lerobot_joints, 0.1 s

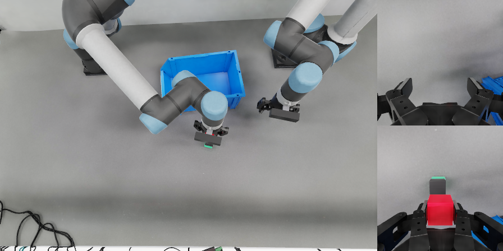R joints -138 -49 66 -107 -90 57, 466 85 149, 0 0 -100, -25 -97 0, 34. L joints -223 -93 125 -122 -90 -28, 391 345 164, 0 0 -100, -25 -97 0, 85. Camera 698 39 961, -31 -5 -95, 1 100 -6
{"right_j1.pos": -137.6, "right_j2.pos": -48.6, "right_j3.pos": 66.0, "right_j4.pos": -107.4, "right_j5.pos": -90.0, "right_j6.pos": 57.2, "right_grip.pos": 40, "left_j1.pos": -223.1, "left_j2.pos": -93.1, "left_j3.pos": 125.3, "left_j4.pos": -122.0, "left_j5.pos": -89.8, "left_j6.pos": -28.4, "left_grip.pos": 100}

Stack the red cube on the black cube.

{"right_j1.pos": -137.4, "right_j2.pos": -48.4, "right_j3.pos": 66.0, "right_j4.pos": -107.5, "right_j5.pos": -90.0, "right_j6.pos": 57.3, "right_grip.pos": 0, "left_j1.pos": -223.1, "left_j2.pos": -93.1, "left_j3.pos": 125.3, "left_j4.pos": -122.0, "left_j5.pos": -89.9, "left_j6.pos": -28.4, "left_grip.pos": 100}
